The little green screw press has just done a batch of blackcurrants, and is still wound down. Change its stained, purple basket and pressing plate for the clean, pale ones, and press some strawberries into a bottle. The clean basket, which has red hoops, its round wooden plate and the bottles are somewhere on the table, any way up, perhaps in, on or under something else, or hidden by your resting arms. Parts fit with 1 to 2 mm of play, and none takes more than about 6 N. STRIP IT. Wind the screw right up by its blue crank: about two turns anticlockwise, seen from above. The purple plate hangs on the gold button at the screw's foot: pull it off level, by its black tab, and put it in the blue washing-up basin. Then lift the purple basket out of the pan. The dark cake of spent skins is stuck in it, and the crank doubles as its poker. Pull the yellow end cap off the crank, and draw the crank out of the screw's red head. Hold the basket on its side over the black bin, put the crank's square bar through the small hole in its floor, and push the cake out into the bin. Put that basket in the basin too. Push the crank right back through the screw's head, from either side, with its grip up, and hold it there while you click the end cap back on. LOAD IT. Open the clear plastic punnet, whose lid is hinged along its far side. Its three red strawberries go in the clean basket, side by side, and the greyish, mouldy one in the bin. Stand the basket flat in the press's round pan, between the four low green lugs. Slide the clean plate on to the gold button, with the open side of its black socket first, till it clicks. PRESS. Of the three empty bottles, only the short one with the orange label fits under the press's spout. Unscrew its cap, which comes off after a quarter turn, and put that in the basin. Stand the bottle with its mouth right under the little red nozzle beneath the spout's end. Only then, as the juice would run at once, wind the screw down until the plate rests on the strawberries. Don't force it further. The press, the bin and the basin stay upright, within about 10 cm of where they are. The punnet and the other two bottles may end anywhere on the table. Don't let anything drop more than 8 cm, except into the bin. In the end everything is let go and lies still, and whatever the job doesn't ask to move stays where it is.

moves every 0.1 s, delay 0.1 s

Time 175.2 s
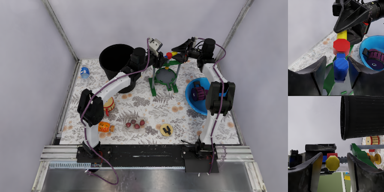C559 R542662424408504540504600498049 L530657410579502562562499421040

R533489477504499498500 L469515476494499503500
R521480463510495495509 L464528480488495506500
R505475450515492493509 L460541485483491508500
R494472446519490491506 L461549489480489510500
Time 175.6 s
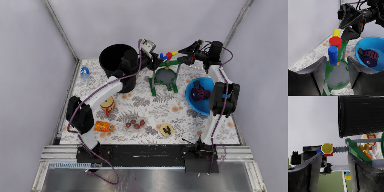C559 R552663420409506541506600499057 L521652401578501562562499422040

R488479446520489490505 L459557490476487511500
R485489450520489490505 L457562490474485512500
R483500454517489490500 L456565491474484513500
R481508456516490491500 L455567489474484513500
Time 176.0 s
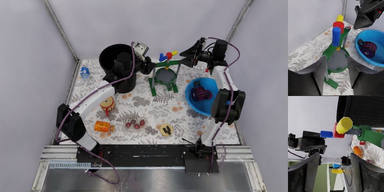C559 R550657408407508536515597518061 L511655395573512568569492428040

R478510456516489491500 L454567488474483513500
R478510456516489491500 L455568487474484513500
R478508457518489491505 L454568486473483513500
R478509458519490491505 L453568484473483513500
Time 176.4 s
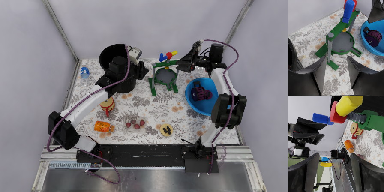C559 R545661399405512530521593529062 L501661390565524572576488436040

R483507467514493493500 L463562489477486512500
R484507469514493493500 L463562487477487512500
R483509470515494492500 L462562486477486512500
R480514466516493491500 L456567481475485512500
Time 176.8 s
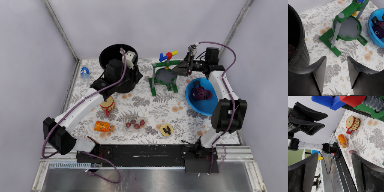C559 R539664391404515524525586544066 L492668386556537574582484446040

R478515462517492491500 L452567479475484513500
R478513463518491491505 L451566477475484513500
R479514465519492490505 L451565476474484513500
R480515466519492490500 L451566475474484513500
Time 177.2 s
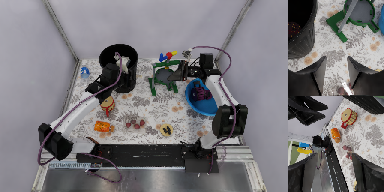C559 R532669381404521519528577557070 L481676380546550574589482457040

R479517466519492490500 L451566474473483513500
R486511476514495493500 L461558479477487512500
R486513477514495493500 L461556478477487512500
R486513478515495493500 L461556477477487512500
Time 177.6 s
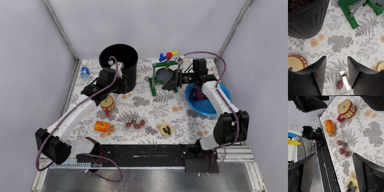C559 R526674373405526516529568568070 L473683376536561571593482468040

R481519473517493492506 L455560473475485513500
R476519471520492491506 L451562470474484513500
R477517474521492492505 L452561470474484513500
R477520478522493492505 L453561470474484513500
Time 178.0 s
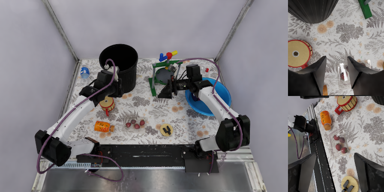C559 R519682363406534511529556577076 L463692371525572565597483481040

R477522480523493492500 L454560470473484513500
R476523482522494492500 L456558470474485513500
R475523483522494493500 L456558469473485513505
R475523486523494493500 L457560469473485513505
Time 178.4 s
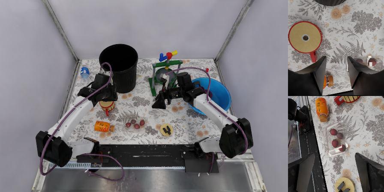C559 R511691355409541508527542587079 L454700368514581557599487495041

R475524487523494494500 L457561468472485513500
R474524488523494494507 L462563470473487512500
R473524489523495494507 L468562472476489511500
R472524490523495494506 L473560474478491510500
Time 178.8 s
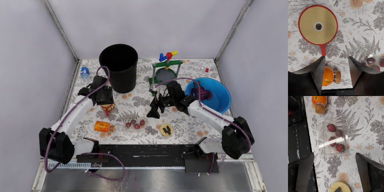C559 R503701347412548508522526594086 L446711364504589546600493506045

R480516496518497497500 L479548477482493508500
R483518499516498497500 L483536482486495507500
R486516501514498498500 L486527484489496506500
R485517499514498498500 L487524484489496506500
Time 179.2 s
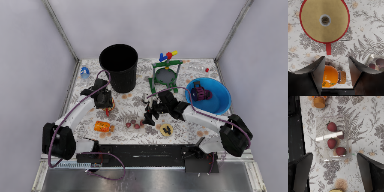C559 R498708344415551511520512597086 L444717363501591542599495509045

R484516496512497498500 L487525482488496506500
R488509499510498500500 L486524482488496506500
R492506503508499501500 L488522483489496505500
R495505504507499502500 L491515486491497504500
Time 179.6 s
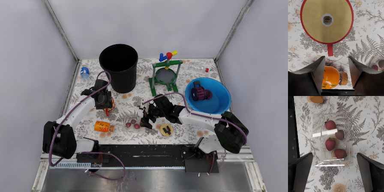C559 R495713342417554511517506598086 L442720362498592538599497511045

R496506502506499502500 L495507490495498503500
R496507501505499502500 L498502494497500501500
R495506501504498502500 L499500497
R494505501504498503500
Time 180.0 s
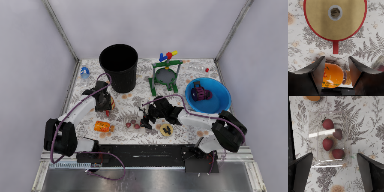C559 R495717342417554513518504598086 L440723359494594532599501513045

R495504500504498503500
R496502499504498503500
R496498500504498502500
R495496500504498502500 L501499501
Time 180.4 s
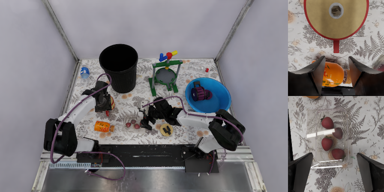C559 R495719343417554513518504598086 L440723359494595532599502513045

R495496500504498502500 L502499501
R495496500503498502500 L502499501
R495496500503498502500 L502499501
R496496500503498502500
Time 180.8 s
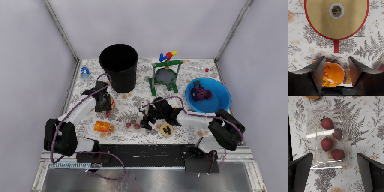C559 R495719343416553513517502598086 L440723359494595532599502513045

R497497500
R498498500
hold
hold
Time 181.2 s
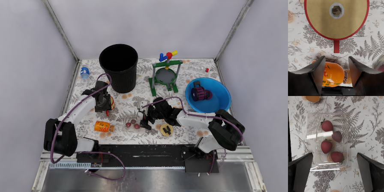C559 R494718343415551514516500599086 L440723359494595532599502513045

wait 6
R497506496
R493510493
R493511493
R495510498
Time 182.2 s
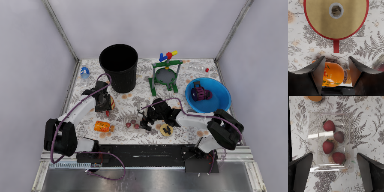C559 R492721340416553511513500599086 L440723359494595532599502513045

R497507503500503501500
R498503505500504501500
R498504504500504501500
R499505504500503501500
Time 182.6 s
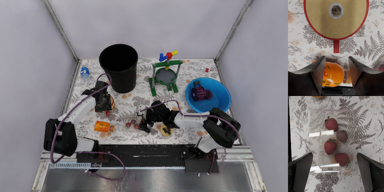C559 R492723340416553512514500599086 L440723359494595532599502513045

R499505503
R499507503
R499506503
R498505503
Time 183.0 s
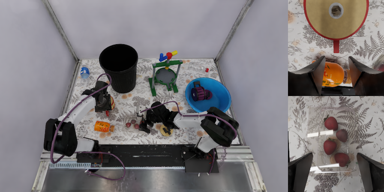C559 R492726340416553512514499599086 L440723359494595532599502513045

R499503503
R499501503
R499499502
R499499502
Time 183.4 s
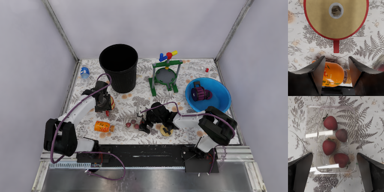C559 R492727340416552513514499599086 L440723359494595532599502513045

hold
hold
hold
hold
R500500501499501500495
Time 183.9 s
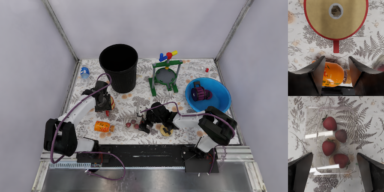C559 R492727341416552513515500599086 L440723359494595532599501513045

R500500501499501500495
R500500500500500500495
R500500500500500500495
R500500500500500500495
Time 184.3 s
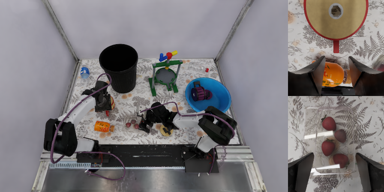C559 R492727341416552514517500599081 L440723359494595532599501513045

R500500499500500500495
R500500499500499500495
R500500499500499500495
R500500499500500500495
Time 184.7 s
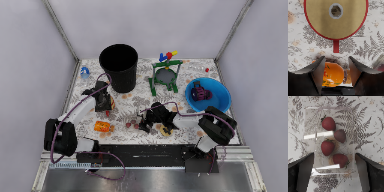C559 R492727341416552514517500599079 L440723359494595532599501513045

R500500499500500500508
hold
hold
hold
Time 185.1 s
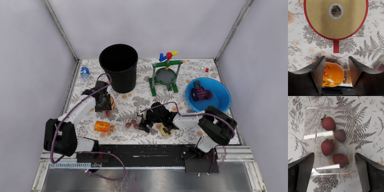C559 R492727341416552514517500599079 L440723359494595532599501513045

R500499500497500501500
R500497501494500501500
R500495502488500502500
R499493501482499503500
R499491502478499503500
R499491502477498503500
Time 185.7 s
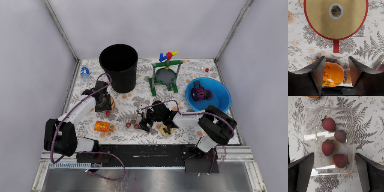C559 R492726342415551510517510598079 L440723359494595532599501513045

R499491501476498503500
R499490500476498503500
R500490500476498503500
R500490499475497503500
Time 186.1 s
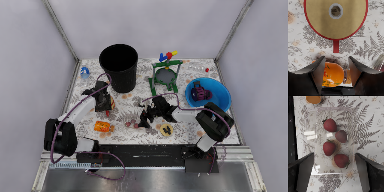C559 R492724344413549501518530594079 L440723359494595532599501513045

R500490500475497503500
R500490500475497503500
R501491500475497503500
R502491499475497503500
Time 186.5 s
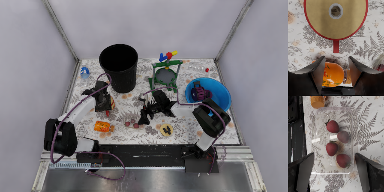C559 R491722347411545492517548586080 L440723359494595532599501513045

R502491500475497503500
R502491500475497503500
R502492500474497503500
R502492500474497503500
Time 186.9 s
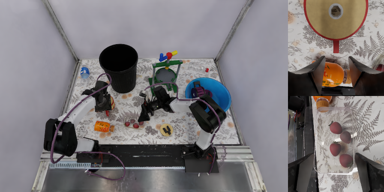C559 R491721349410539484515564575080 L440723359494595532599501513045

R503493498480497502500
R503494496486497501500
R502495494491497500500
R502497496493498500500
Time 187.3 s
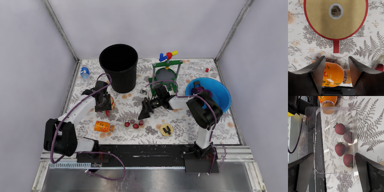C559 R492720350409535479512573567080 L440723359494595532599501513045

R502498497494499499500
R502498497494498499500
R502498497495498499500
R502498498496499500500
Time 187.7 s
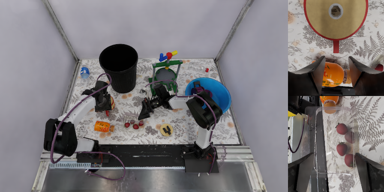C559 R492720349409535476512576564080 L440723359494595532599501513045

R502499499
hold
hold
hold
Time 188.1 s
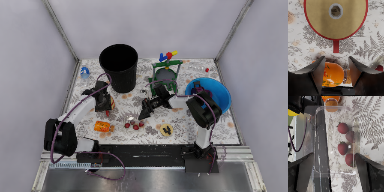C559 R492720348409534475512578562080 L440723359494595532599501513045

hold
R500500501501500500514
R500500501501500500508
R500500501501500500507
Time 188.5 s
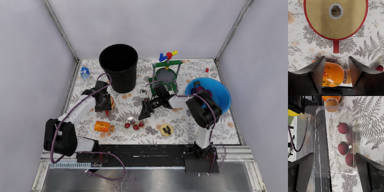C559 R492719348409534475512578562086 L440723359494595532599501513045

hold
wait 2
R506496506
R512491511
R526489511507500499500
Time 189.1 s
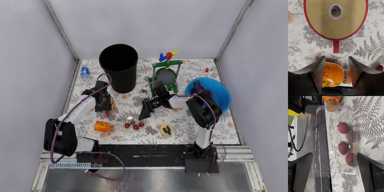C559 R494720349410534475513578561086 L440723359494595532599501513045

R536486509512499498500
R529487502512498499500
R529490494517497497500
R528496487521496495500
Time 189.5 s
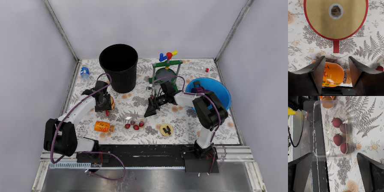C559 R502716353410537479514573567087 L440723359494595532599501513045

R523501481525496492484
R517505480527498491484
R508508480529499490476
R503511481529499489487
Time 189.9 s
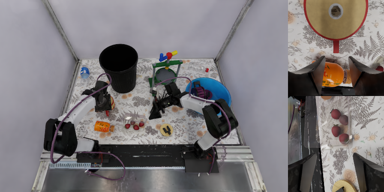C559 R508715346412546485516556581068 L440723359494595532599501513045

R499510483530500490478
R498507490532501491486
R498506493533503492478
R497505495533503492487
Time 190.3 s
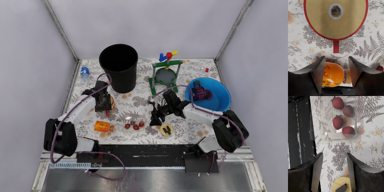C559 R508718337418556494516533593044 L440723359494595532599501513045

R497504496533504492479
R497503498533504493487
R496503500533505493478
R495502502533505494486
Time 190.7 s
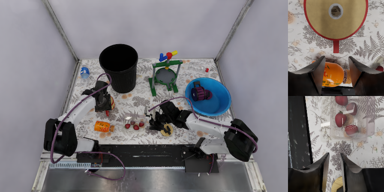C559 R506720330422563507514507599020 L440723359494595532599501513045

R489502509534506495490
R484501515534506496500
R479499521533507498500
R478499523529507499500
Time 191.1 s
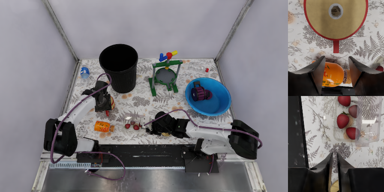C559 R502723327427565521510480597010 L440723359494595532599501513045

R480497523526507501500
R485491521520507503500
R486488518518506504500
R487487516516505504500
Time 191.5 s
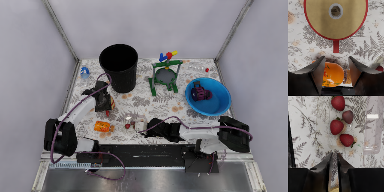C559 R499726330430563533511464593010 L440723359494595532599501513045

R486489513515504504500
R486490512514503503500
R485489511514503504500
R484488511514503504500
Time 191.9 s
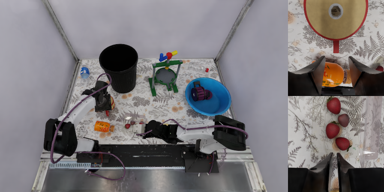C559 R497727331430561538510456589010 L440723359494595532599501513045

R486486510512504505500
R488484510510504505500
R490482510508504506500
R490482509507504506500
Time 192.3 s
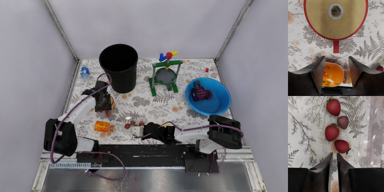C559 R495728332431560541509451587010 L440723359494595532599501513045

R490483507506503506500
R491484507505503506500
R492485506505503505500
R494489505503502504500
